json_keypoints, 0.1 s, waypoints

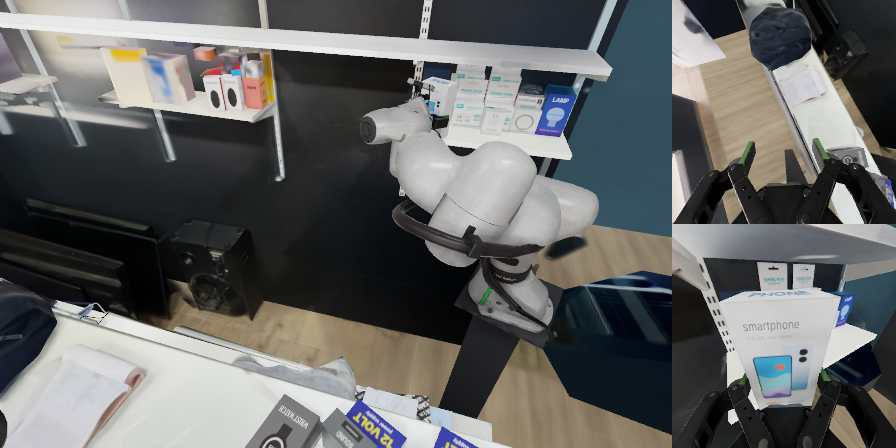R 373 -737 351, -13 -98 -17, -99 13 1, 90. L 354 533 394, 51 -2 -86, 1 -100 2, 91. Camera -55 363 814, 47 -62 -63, -80 -60 0
{"right": {"points": [388.2, -619.2, 370.9, 427.6, -743.4, 350.1, 318.6, -729.6, 351.3]}, "left": {"points": [292.1, 535.0, 496.7, 354.1, 477.8, 394.9, 353.1, 588.3, 392.3]}}

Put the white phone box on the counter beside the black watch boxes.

{"right": {"points": [354.3, -603.1, 394.1, 384.5, -718.3, 356.3, 315.2, -715.7, 356.7]}}
